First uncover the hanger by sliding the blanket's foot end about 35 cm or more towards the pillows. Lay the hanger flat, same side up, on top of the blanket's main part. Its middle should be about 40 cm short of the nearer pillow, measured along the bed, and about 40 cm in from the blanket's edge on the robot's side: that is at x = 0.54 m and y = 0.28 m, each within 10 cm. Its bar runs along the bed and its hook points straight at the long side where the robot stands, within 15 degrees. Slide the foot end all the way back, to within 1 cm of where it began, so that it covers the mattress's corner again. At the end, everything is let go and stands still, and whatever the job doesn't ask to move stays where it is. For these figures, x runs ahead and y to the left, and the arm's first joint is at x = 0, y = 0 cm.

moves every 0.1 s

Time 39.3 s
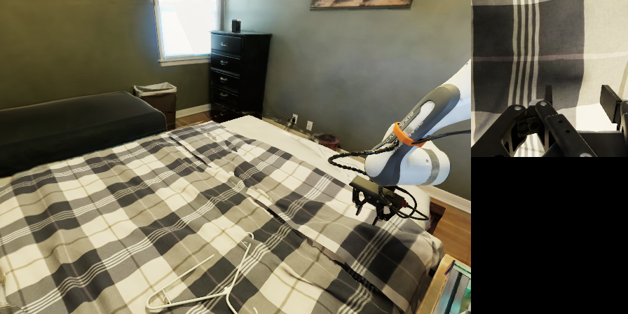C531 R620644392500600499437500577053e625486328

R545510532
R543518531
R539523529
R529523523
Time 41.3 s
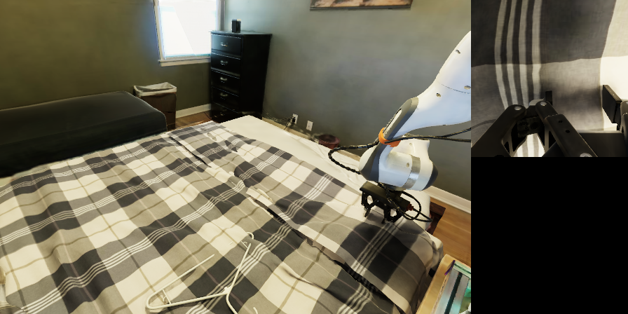C531 R638658404500600499437500578053e624497348

R505506505
R503504503
R500501502
hold
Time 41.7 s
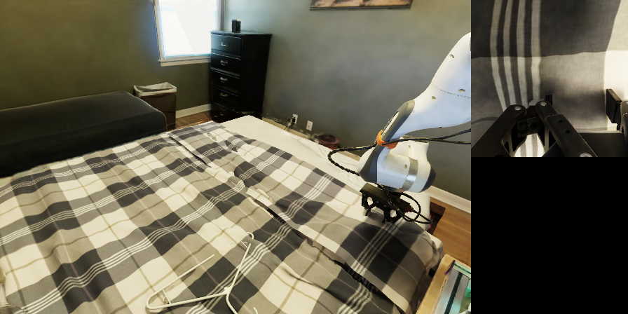C531 R639660405500600500436500577053e624499351

R498498500
R499497499
R499497499
R499497499
R499497499
R499498499
R499498499
R499498499
R499498499500500500460
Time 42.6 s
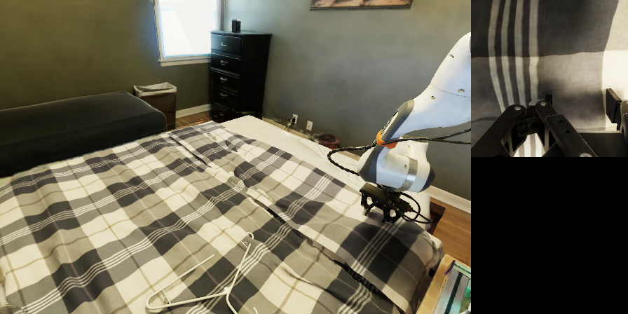C531 R639660405500600500436500577052e624499351

R499498498500500500460
R500498498500500500460
R500499497500500500460
R500499497499500500469
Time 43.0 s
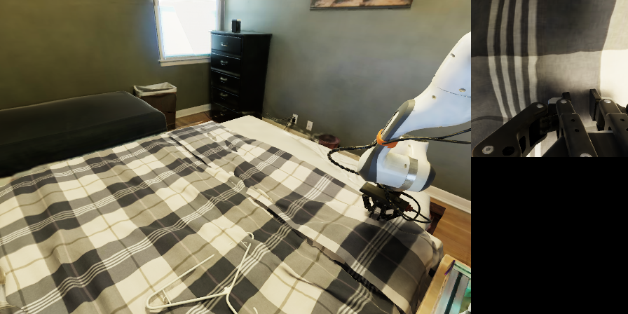C531 R639660405500600500436500577022e624499350

R500500497499500500478
R499500498500500500482
R499500498500500500482
R499500498500500500483
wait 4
R511504508
R522507517
R533507527
R545507536
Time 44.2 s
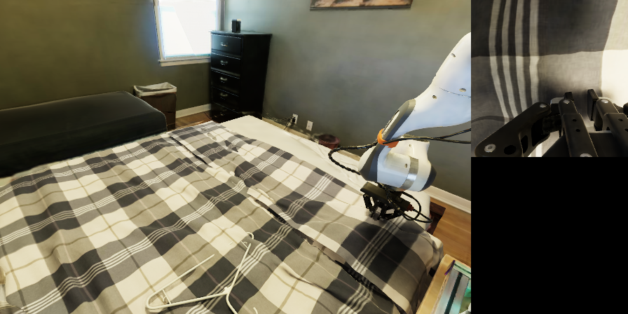C531 R641660406500600500436500577018e625499351

R552507543
R557507546
R558507547
R557508546
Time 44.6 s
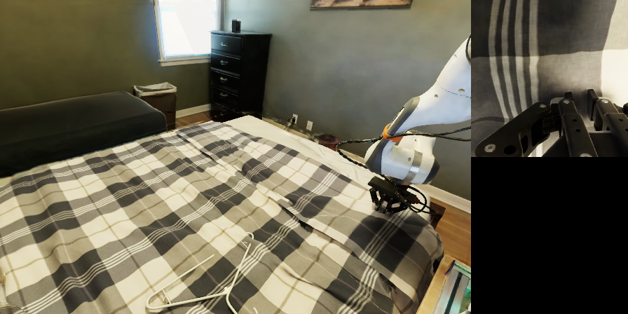C531 R652660415499600501437499578018e629502355

R557508546
R557508546
R556508545
R557508546
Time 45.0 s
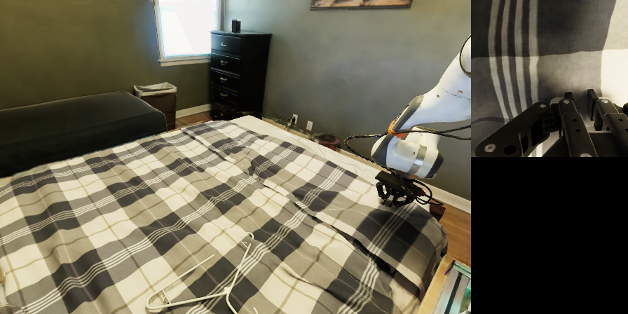C531 R663660424499600501437499578018e633506359

R557508546
R557508546
R557508546
R557508546
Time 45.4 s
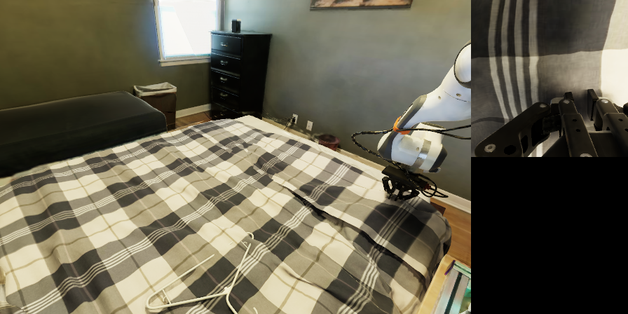C531 R673660433499600501437499578018e637510363

R557508546
R557508546
R558508546
R557509546
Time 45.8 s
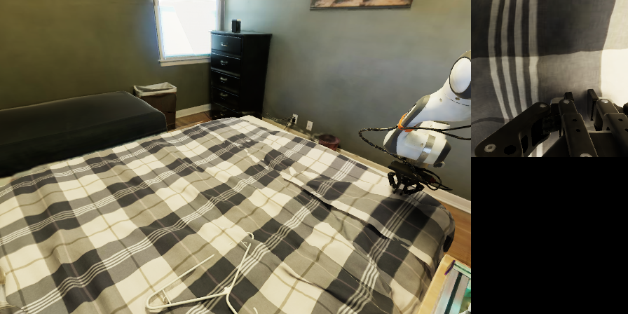C531 R685660443498600501437499578018e642516368

R557509546
R557509546
R554509544
R545509536
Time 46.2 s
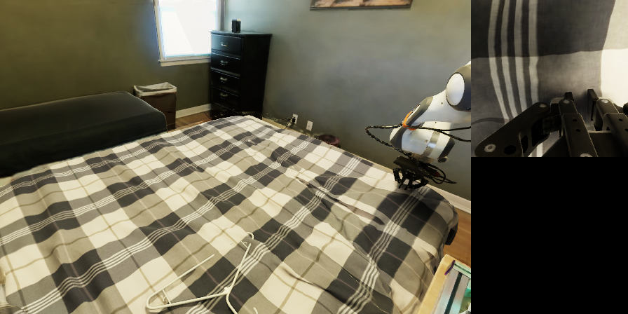C531 R696659452498600500437499578018e647524371

R540509532
R536509529
R534509527
R532509525
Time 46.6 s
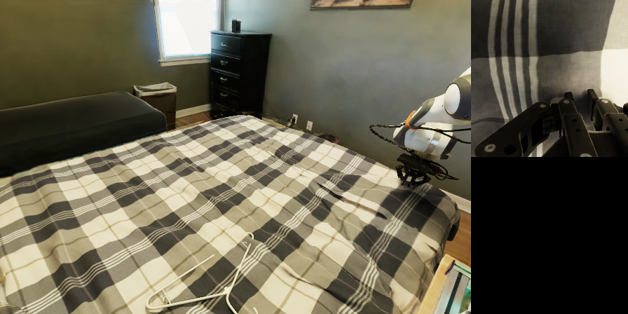C531 R703659458498600501438499578018e651529373

R529509522
R526509520
R524509518
R523509517
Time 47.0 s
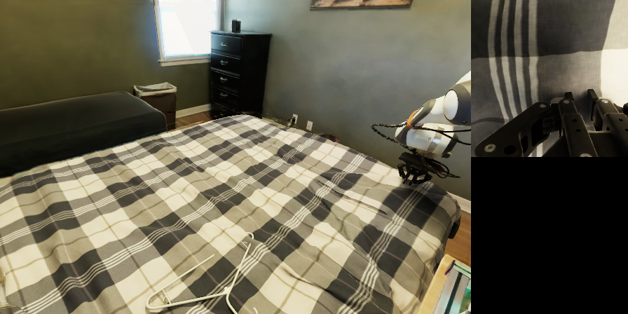C531 R706659461498600501437498578018e653532374

R522509517
R521509516
R519509514
R517509512
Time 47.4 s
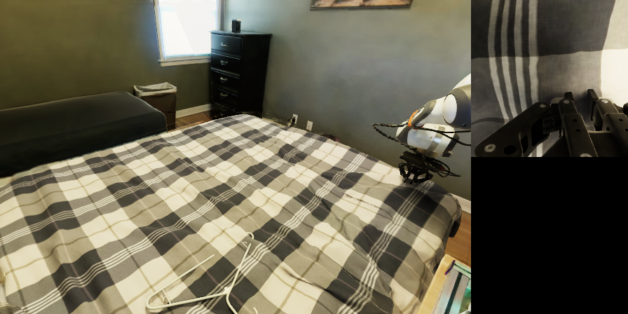C531 R708659463498600501437498578018e654535375

R515509510
R514509509
R513509509
R512509508
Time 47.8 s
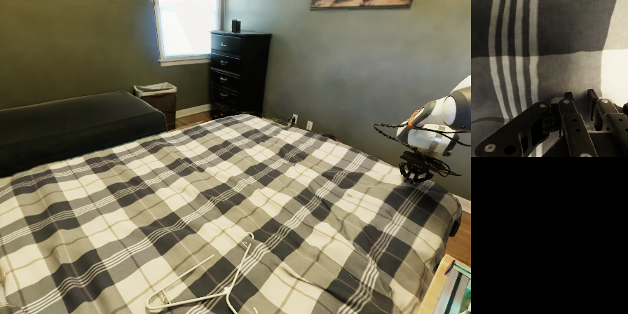C531 R710660464499600500437499577018e655536375

R510509507
R507509504
R505509502
R503509501
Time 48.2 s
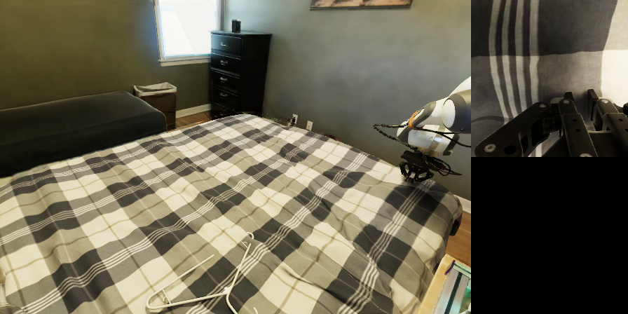C531 R711660465499600500436499577018e656538376

R503509501
R503509501
R503509501
R502509500
R502509500
R502509500
R502509500
R502509500
R502509500
R502509500499500500535
R502509500499500500535
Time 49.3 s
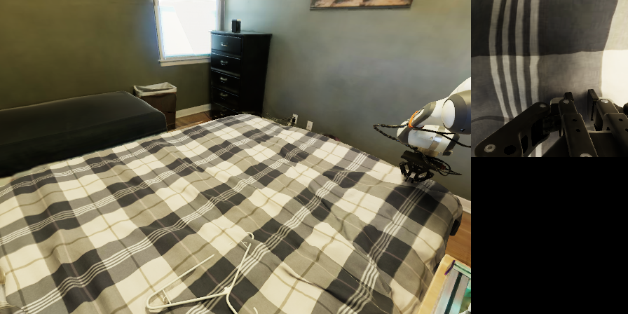C531 R712660465500600500436500577022e656538376

R502509500499500500535
R501504502500501500526
R500497505501501500517
R499492506502501500509
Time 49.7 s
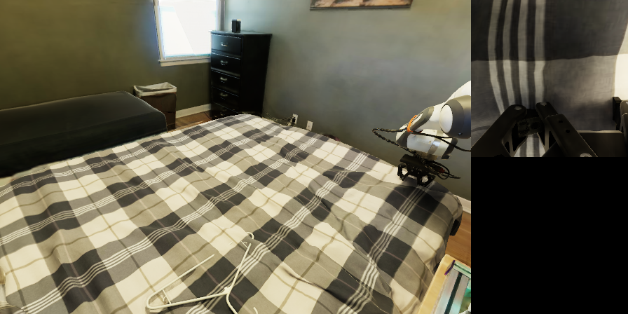C531 R712664464500600499436501577053e657541376

R498491504
R498493501
R498495498
R498496497
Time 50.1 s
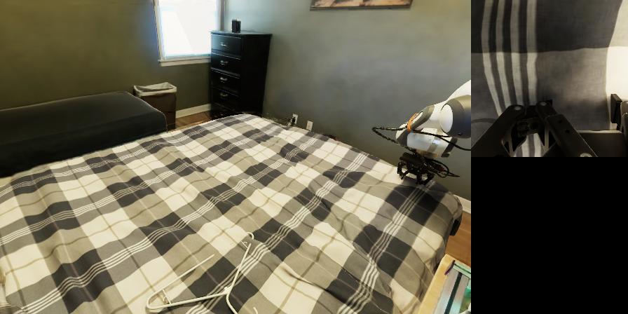C531 R712663466500600500436500577053e657541376

R498497496
R498498496
R498499496
R496485495
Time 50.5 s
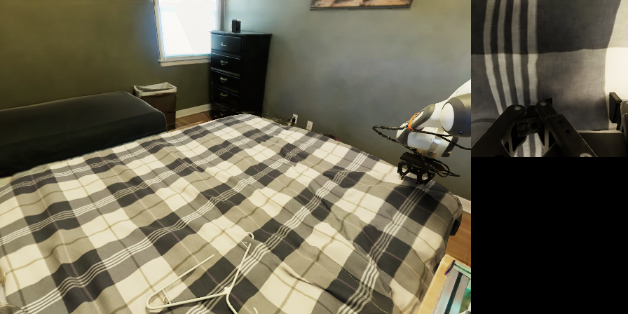C531 R712662465500600500437500577053e657539376

R495470494
R492449492
R488433490
R483424485
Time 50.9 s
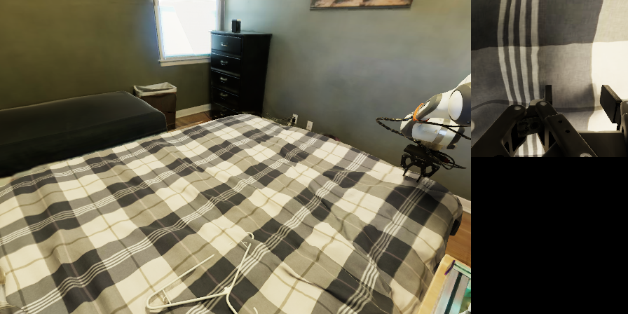C531 R711649466500600502436498577053e655531373

R480420480
R484443481
R489468483
R494490487
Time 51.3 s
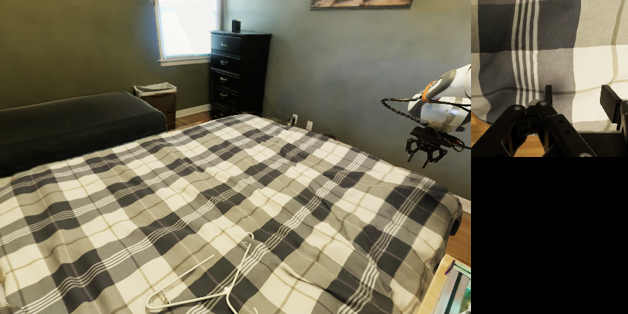C531 R707630463499600502436498577053e651517367

R499504490497500499500
R502507494497500499500
R503505498
R503502501
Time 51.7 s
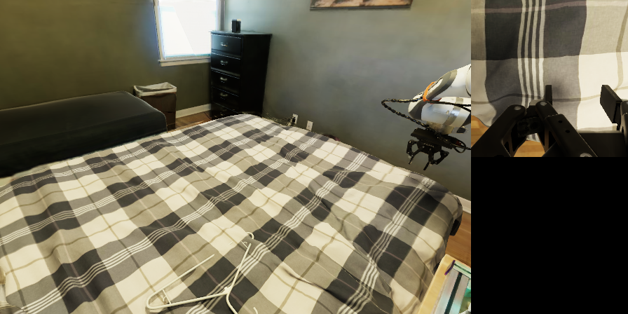C531 R706632460499600500436499577053e651516366

R502501502
R501501503
R501501504
R502501504
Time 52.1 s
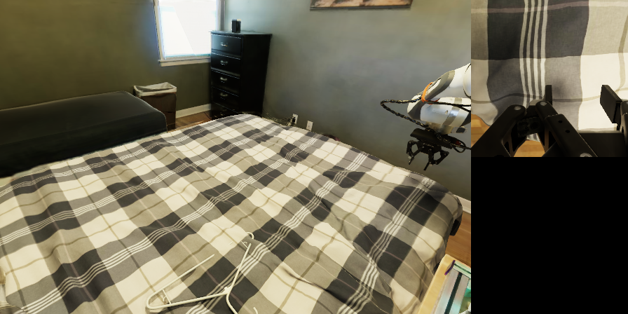C531 R706632460500600499436500577053e650517367

R502500504
R501500503
R500500502
hold
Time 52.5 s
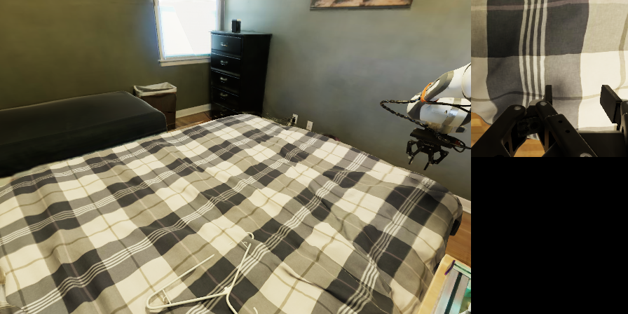C531 R707632461500600499436501577053e650517367

hold
hold
hold
hold
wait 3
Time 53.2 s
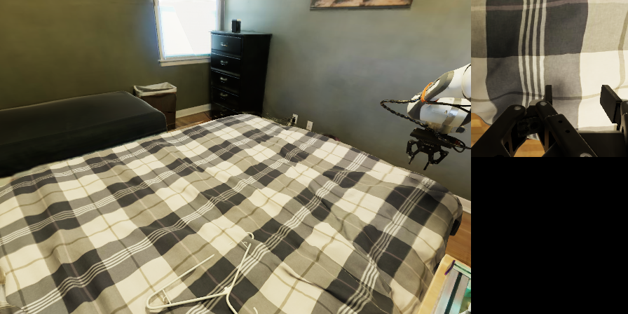C531 R707632461500600500436500577053e650517367

hold
hold
hold
hold
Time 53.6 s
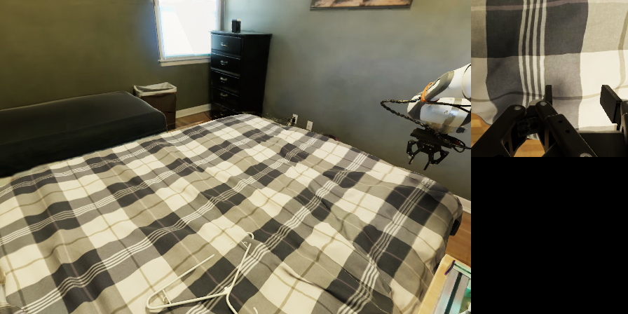C531 R707632461500600500436500577053e650517367

hold
hold
hold
hold
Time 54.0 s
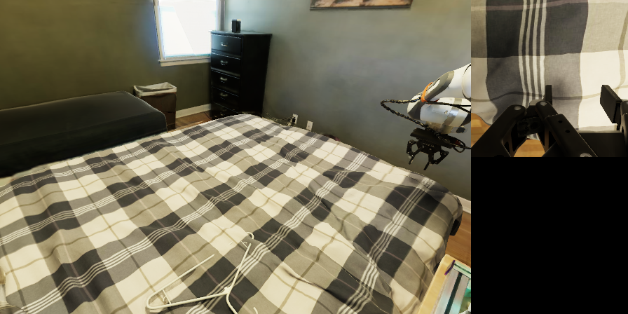C531 R707632461500600500436500577053e650517367

done
